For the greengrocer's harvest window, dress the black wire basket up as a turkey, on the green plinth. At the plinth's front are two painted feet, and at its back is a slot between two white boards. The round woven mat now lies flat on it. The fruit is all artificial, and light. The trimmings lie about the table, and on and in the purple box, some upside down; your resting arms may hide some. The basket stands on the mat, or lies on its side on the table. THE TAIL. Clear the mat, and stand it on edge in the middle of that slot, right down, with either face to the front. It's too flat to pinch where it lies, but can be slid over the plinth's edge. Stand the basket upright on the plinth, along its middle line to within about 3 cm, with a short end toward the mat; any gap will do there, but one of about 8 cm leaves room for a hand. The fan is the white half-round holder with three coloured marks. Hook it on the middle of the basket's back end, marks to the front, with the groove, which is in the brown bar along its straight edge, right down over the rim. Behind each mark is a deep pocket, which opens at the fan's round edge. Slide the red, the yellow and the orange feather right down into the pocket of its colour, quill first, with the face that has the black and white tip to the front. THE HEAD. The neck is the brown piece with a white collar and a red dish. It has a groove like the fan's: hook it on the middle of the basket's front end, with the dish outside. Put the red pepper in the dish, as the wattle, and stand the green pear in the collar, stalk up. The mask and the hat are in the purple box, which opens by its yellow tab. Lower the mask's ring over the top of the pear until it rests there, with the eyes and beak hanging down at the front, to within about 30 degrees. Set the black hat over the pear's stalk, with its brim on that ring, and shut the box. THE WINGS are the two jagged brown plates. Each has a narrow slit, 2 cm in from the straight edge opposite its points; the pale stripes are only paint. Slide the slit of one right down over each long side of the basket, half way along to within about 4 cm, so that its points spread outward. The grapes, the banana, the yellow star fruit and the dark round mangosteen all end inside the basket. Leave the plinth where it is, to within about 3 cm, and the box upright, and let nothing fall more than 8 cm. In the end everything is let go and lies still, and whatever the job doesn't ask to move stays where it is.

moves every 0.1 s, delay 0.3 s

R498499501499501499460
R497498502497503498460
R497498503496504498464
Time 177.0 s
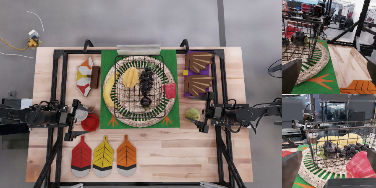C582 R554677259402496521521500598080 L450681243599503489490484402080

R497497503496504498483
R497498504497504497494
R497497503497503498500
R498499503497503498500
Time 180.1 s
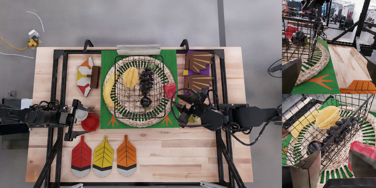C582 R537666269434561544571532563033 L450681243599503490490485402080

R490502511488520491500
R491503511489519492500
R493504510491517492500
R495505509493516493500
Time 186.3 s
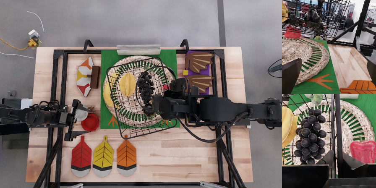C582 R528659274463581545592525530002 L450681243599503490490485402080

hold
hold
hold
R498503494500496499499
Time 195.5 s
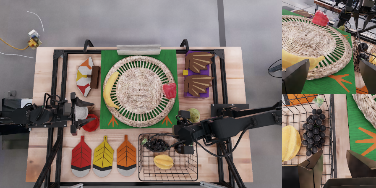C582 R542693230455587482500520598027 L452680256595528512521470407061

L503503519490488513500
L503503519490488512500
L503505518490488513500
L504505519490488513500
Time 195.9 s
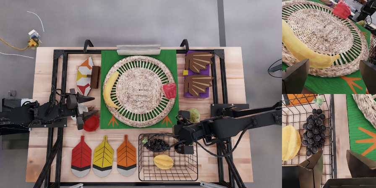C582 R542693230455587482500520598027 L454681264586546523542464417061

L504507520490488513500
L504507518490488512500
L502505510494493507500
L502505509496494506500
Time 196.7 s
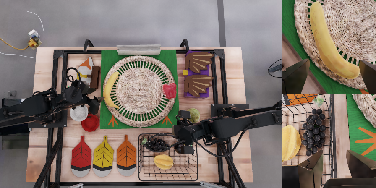C582 R542693230455587482500520598027 L456687277557577529575466443061

L502503505499497503500
L502503504499497503500
L502502504498497502500
L501503504498497503500
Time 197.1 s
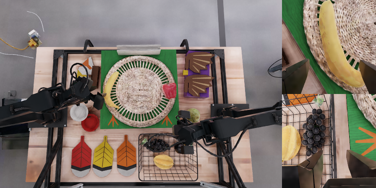C582 R542693230455587482500520598027 L457688279551581530580469449061

L501503505499498503500
L501502502
hold
hold
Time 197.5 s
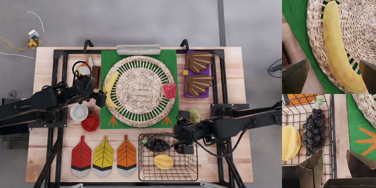C582 R542693230455587482500520598027 L457690281546584530583471453061

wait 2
L505507503
L516522508500499500500
L522534512
L518530509500499501500
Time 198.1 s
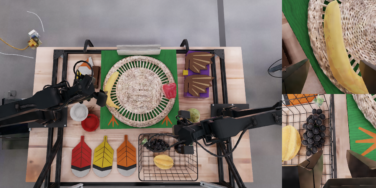C582 R542693230455587482500520598027 L458690281545584530584472453061

L507514505
L502503500
hold
hold
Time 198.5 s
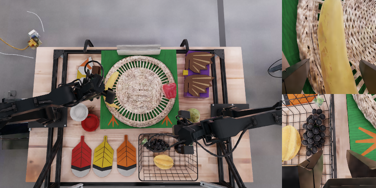C582 R542693230455587482500520598027 L464701285544584531584473454061

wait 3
L499501500500500500460
L500500500500500500460
L500500500500500500460
L500499500500500499470
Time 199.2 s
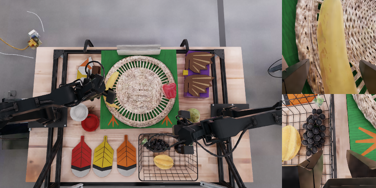C582 R542693230455587482500520598027 L464701285544584531584473454055

L500500500500500499471
L500500500500500500472
L500499500500500500472
hold
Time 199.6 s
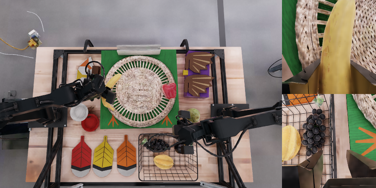C582 R542693230455587482500520598027 L464701285544584531584473454030

hold
hold
hold
hold
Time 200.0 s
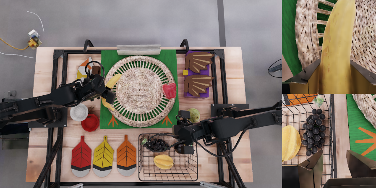C582 R542693230455587482500520598027 L464701285544584530584472454029

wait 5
L502482498500501499490
L503464496500502498490
L510460487501506494490
L514467477501510492490
L516476472502511491490
L516480472502510491490
L515485471502509493490
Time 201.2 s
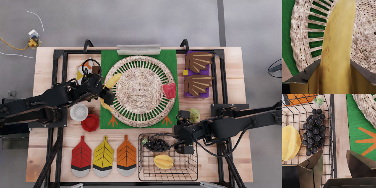C582 R542693230455587482500520598027 L467689282550582529581469450029

L515484470502509493490
L515485469503508493490
L515487469503507494490
L515488469503506495490
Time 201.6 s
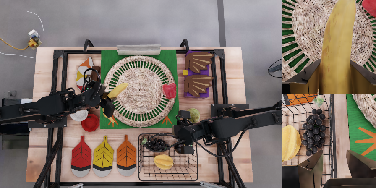C582 R542693230455587482500520598027 L473682270562575523568462438029

L515489469504505495490
L515492468504505496490
L515493469504504497490
L516495469505504498490
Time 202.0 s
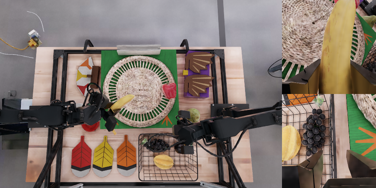C582 R542693230455587482500520598027 L480676256571568520558460429029

L517496469505503499490
L518497469505503500490
L518498469505503500490
L519501470506503501490
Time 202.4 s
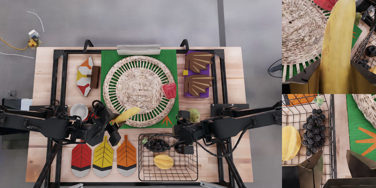C582 R542693230455587482500520598027 L486674245574564520553463424029

L520502471506502502490
L522504472507502503490
L522505473507503504490
L523507474507503505490
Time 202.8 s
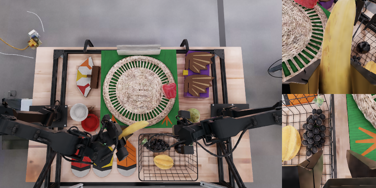C582 R542693230455587482500520598027 L494674233574563521549469419029

L524509475507503505490
L524512478508504506490
L525514480508505507490
L525515482508505508490
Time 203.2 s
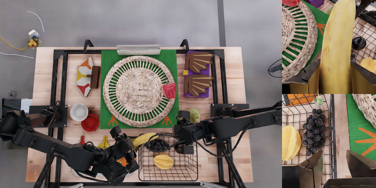C582 R542693230455587482500520598027 L504677221571566525548481414029

L525517484508506509490
L524520487509507510490
L523523489509508510490
L522525493510510510490
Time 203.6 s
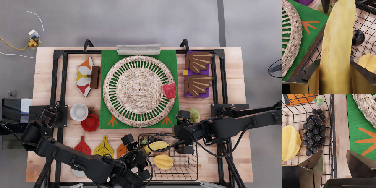C582 R542693230455587482500520598027 L514684214565571528543496410029

L520528495510511511490
L517531499510512511490
L514531501509512511490
L509520501505508507490
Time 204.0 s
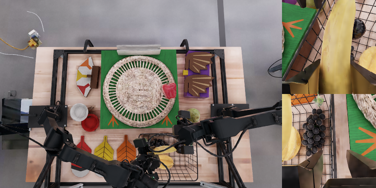C582 R542693230455587482500520598027 L522693211559576529532511406029

L505517502504507505490
L503518503504507505490
L503520503504508506490
L502514502503505504490
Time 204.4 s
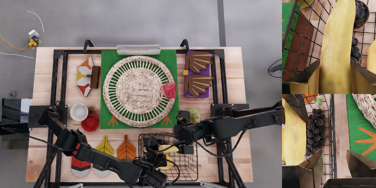C582 R542693230455587482500520598027 L527703212552580528516523404029

L501509501502503501490
L500510500
L501510500
L500508500
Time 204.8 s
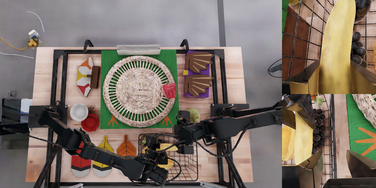C582 R542693230455587482500520598027 L528709213550582528507528404029

L500506501500501501490
L500506501
L501505500
L500506500
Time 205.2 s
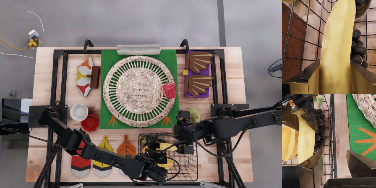C582 R542693230455587482500520598027 L528712213550582528506529404029

L500506501
L500504500
L499503499
hold
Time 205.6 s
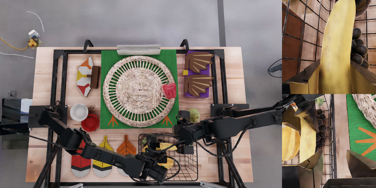C582 R542693230455587482500520598027 L528714213550582527505528404029

L499502500
hold
hold
L500502500
